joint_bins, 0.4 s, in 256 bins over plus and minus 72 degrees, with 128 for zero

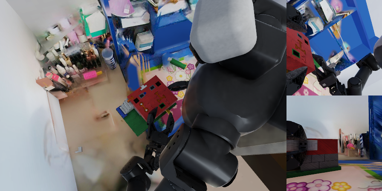R joints -13 -51 109 -101 -139 -45 68, 179 -100 78, 77 64 0, 0 0 -100, 20. L joints -14 61 -84 -92 -22 -50 29, 146 46 140, 25 -97 1, -84 -22 -50, 80. Camera 111 304 1000, 17 -30 -94, -86 -51 0

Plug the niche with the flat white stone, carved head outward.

128 128 128 128 128 128 128 98 128 128 128 128 128 128 128 219
